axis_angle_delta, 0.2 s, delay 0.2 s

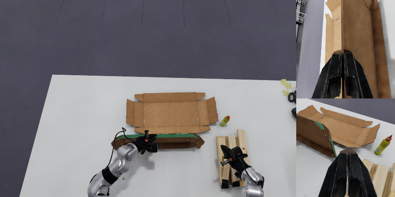R 283 -262 192, 81 40 -43, 44 -90 -1, 0. L 339 24 166, 55 -64 -53, -71 -1 -71, 2. Camera 42 37 1137, 45 2 -89, 1 -100 -2

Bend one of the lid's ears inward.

right position: -0.2 1.6 -0.1; rotation: -0.07 0.44 -0.89 1.2
left position: -0.9 -0.2 -1.1; rotation: 0.06 -1.00 -0.04 19.6; gripper: 0.0
